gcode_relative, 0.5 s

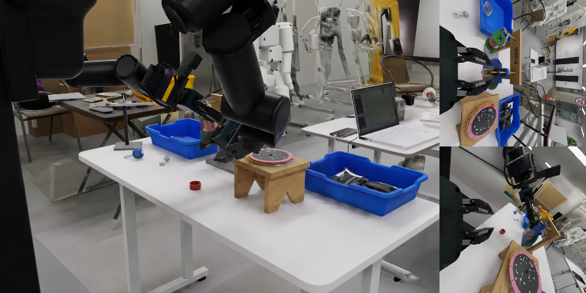R 289 -210 183, 21 87 -45, 59 -48 -65, 41. L 451 -50 212, 81 -4 -58, -4 -100 1, 43. Camera -436 -1059 540, 64 71 -30, 75 -67 -1

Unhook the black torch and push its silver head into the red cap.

T1 G91 G1 X0.0 Y0.0 Z0.0 A0.0 B0.0 C0.0 S40.2
T2 G91 G1 X12.1 Y-0.6 Z-8.7 A0.0 B0.0 C0.0 S44.3
